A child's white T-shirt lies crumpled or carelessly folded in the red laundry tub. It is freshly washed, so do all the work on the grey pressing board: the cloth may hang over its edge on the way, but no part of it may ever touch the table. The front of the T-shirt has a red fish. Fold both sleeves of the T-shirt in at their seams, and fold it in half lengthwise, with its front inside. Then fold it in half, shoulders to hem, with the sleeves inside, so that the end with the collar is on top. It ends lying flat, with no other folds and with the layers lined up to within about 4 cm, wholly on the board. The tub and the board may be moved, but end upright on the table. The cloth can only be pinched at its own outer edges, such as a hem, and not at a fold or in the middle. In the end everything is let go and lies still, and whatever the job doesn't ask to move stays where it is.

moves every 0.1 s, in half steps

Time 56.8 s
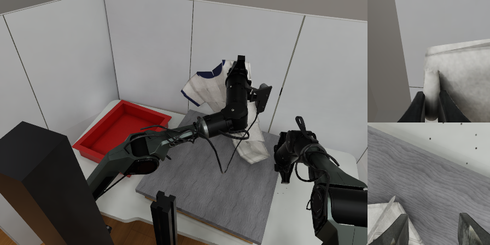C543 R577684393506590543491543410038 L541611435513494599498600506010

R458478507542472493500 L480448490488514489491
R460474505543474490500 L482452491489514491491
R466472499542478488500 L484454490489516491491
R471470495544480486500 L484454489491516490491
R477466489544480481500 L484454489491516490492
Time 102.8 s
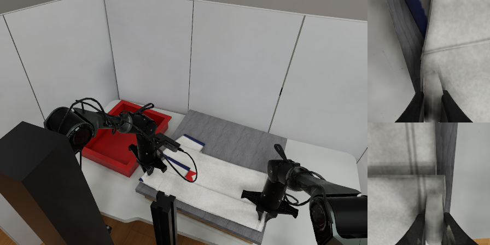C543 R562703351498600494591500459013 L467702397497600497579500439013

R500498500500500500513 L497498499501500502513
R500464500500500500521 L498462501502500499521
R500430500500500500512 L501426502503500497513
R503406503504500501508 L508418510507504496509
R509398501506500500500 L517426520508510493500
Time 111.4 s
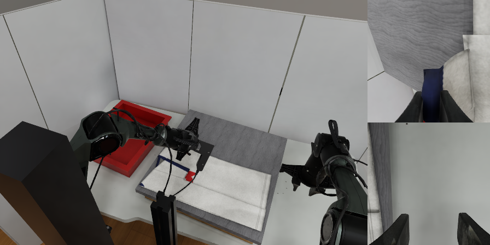C543 R589678361505599513591500459037 L506689427514571570457568440012

L508454472530498475490
L503468463526496477490
L496478463522490478490
L495480472517490482490
L498482482511490484490
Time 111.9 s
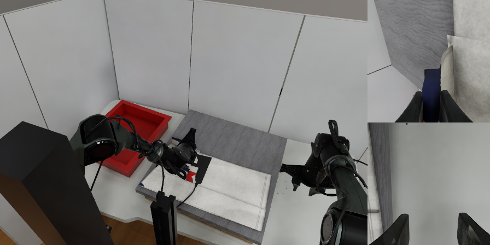C543 R589678361505599513591500459037 L505691418519559579465579449012

L501486491508492487490
L504490494505494490490
L505492496504494492490
L505494496504496494490
L505492496504496494490
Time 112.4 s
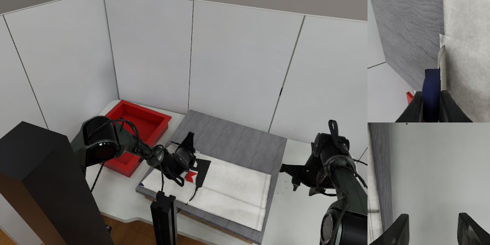C543 R589678361505599513591500459037 L504693416518558579469580448012

L505492496504496492490
L506492498504496492490
L506488500504496494490
L507484502504496494490
L508478504506498494490
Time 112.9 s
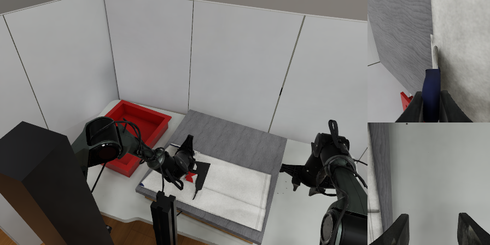C543 R589678361505599513591500459037 L504696415517559579469579447012

L508478504506498494490
L508478504506498494490
L509476503504498494490
L508480504505498496490
L508482504
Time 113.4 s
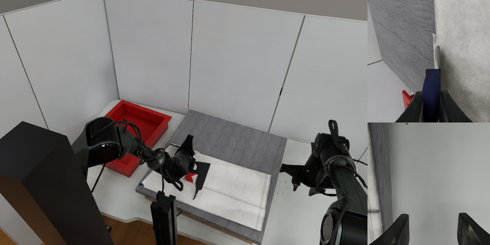C543 R589678361505599513591500459037 L503695415517558580470580448012

L508484504
L507488502
L504492501
L502496499
L500498500
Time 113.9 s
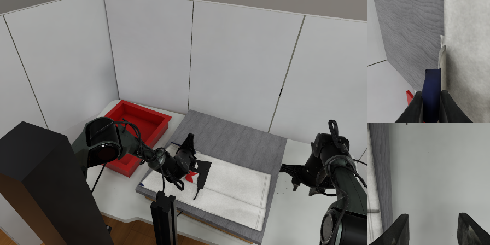C543 R589678361505599513591500459037 L504693416518556581472581449012

hold
L496498495500500500514
L495498491500500500512
L489476480494500502521
L484458470491500505513
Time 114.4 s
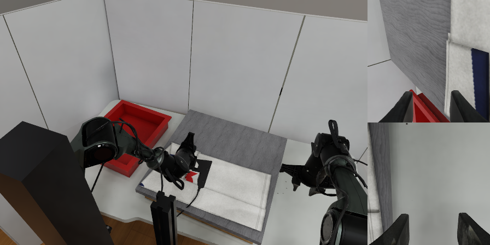C543 R589678361505599513591500459037 L504690414518556581472582449032

L478462459482502510509
L478474452475502513500
L485490448468502513500
L493502441465504514500
L501512441460504513500
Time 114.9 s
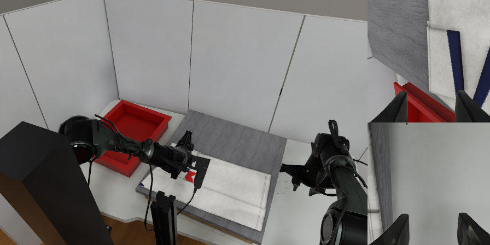C543 R589678361505599513591500459037 L501685404513572568466568435037

L505514439459506511500
L513518443457506510500
L518520446456504508500
L522522453460504507500
L521528461464502506500
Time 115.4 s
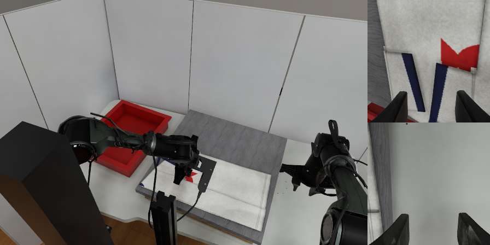C543 R589678361505599513591500459037 L505686392511589545461546420037

L516530472468502506500
L510524484480500504500
L509522489484500503500
L510522492486498502500
L510522492486500502500
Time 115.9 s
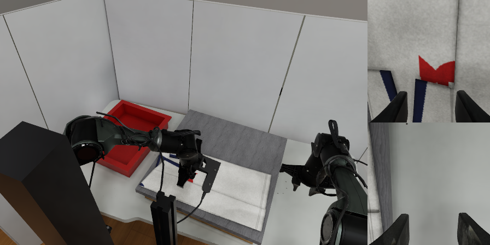C543 R589678361505599513591500459037 L507688389510594534460535415037

L510522492484500503500
L510522492484500503500
L510522492484498503500
L507520496490498501500
L504516501494498502500
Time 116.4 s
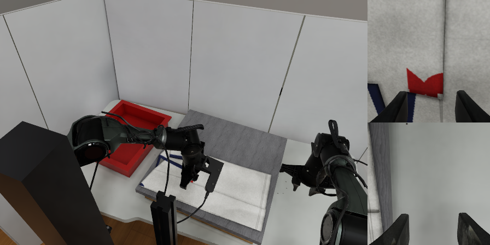C543 R589678361505599513591500459037 L509690386509597525460526412037

L501514504
L500512506
L500512506
L500512506
L501510504
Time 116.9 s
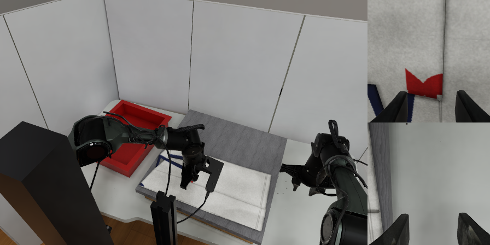C543 R589678361505599513591500459037 L509691386508597524461525411037

L501506502
hold
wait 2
L502522499
L502538499
L499546498499502498500
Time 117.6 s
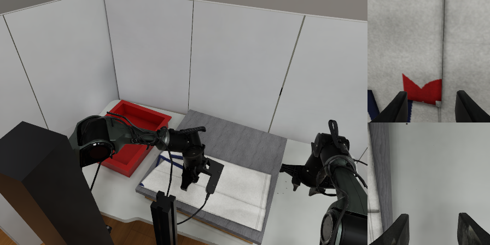C543 R589678361505599513591500459037 L509695386508597523460524412037

L497544499
L497536499
L498528501
L498524501
L496522501
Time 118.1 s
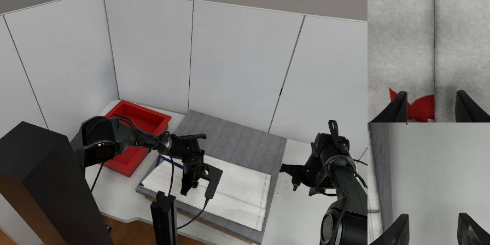C543 R589678361505599513591500459037 L509700386508597522460523411037

L496522501
L496522501
L496520501
L496514501502500499463
L496510501502500499463
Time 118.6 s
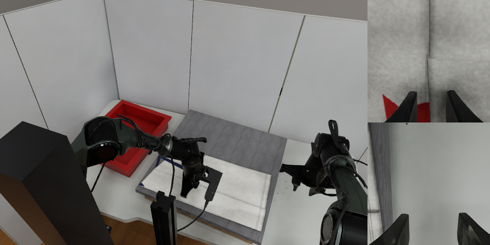C543 R589678361505599513591500459037 L509703386509597522460524411017

L496508501502500499478
L496506501503500501489
L494506502503500501489
L494504502503500501489
L496504501
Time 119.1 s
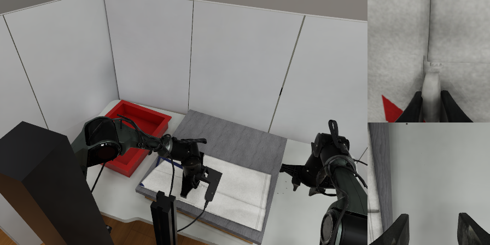C543 R589678361505599513591500459037 L509704386509597523460524412012

L496504501
L496504499
L496504499
L496502499
L496502499
L496502499
L496502499
L496502499
L497502499
L497502499
L497502499
L496502499
hold
L491470486513500494490
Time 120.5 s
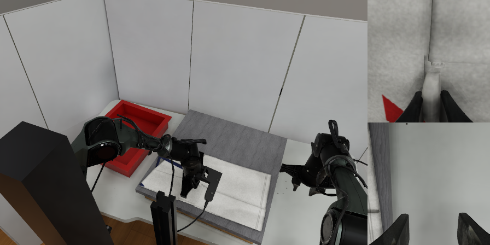C543 R589678361505599513591500459037 L509704386509597524460526412012

L487436473527500487490
L491402473536498482490
L507376483542498475490
L512362498540496474490
L511358507540496474490
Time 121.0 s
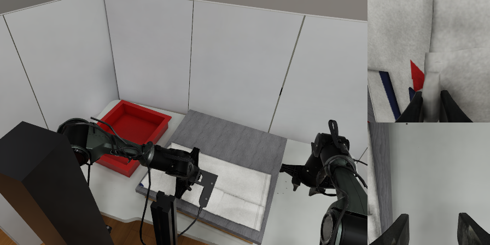C543 R589678361505599513591500459037 L506686383518586547462550422012

L515364520540498474490
L522370529542498474490
L535396549538498475490
L543418566536498474490
L538438559526498477490
